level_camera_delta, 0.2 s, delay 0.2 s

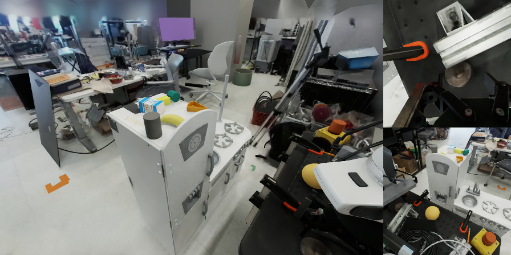R 257 357 108, 0 100 -1, 58 -1 -82, 78. Camera 373, 1 57 82, 100 -1 0

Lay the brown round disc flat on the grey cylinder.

R497514500500501500499
